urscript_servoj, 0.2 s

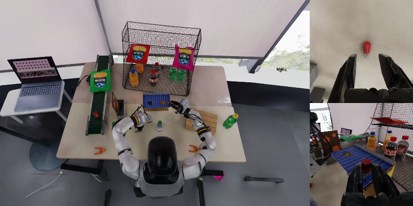R joints -52 -49 41 25 62 -4 38, 420 -78 182, 58 81 -8, 81 -58 0, 13. L joints -93 40 -94 14 -54 72 -40, 302 128 42, -3 7 -100, -91 -42 0, 35. Camera -146 44 1126, 51 -2 -86, -1 -100 2
servoj([-0.9020, -0.8582, 0.7196, 0.4319, 1.0738, -0.0763, 0.6596]) # right
rq_move(213) # right
servoj([-1.6155, 0.7053, -1.6349, 0.2407, -0.9446, 1.2482, -0.6922]) # left
rq_move(147) # left

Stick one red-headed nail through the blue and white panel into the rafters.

servoj([-0.8978, -0.8574, 0.7226, 0.4274, 1.0673, -0.0747, 0.6553]) # right
rq_move(255) # right
rq_move(145) # left
